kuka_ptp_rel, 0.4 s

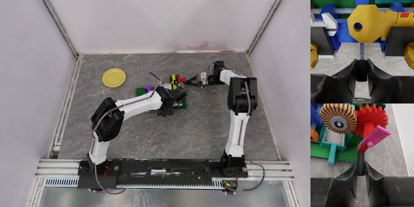R joints -1 133 91 -35 -76 -107, 471 -153 61, 7 97 -23, 86 6 50, 16. L joints -55 116 91 -53 -22 -55, 273 -10 70, 42 6 -91, 7 -100 -3, 20. Camera -160 0 962, 48 4 -88, 2 -100 -3

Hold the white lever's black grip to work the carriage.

R: GRIP(0.0)
L: PTP_REL {A1 -0.16, A2 0.07, A3 0.19, A4 -0.49, A5 -0.43, A6 -0.38}
L: GRIP(0.0)
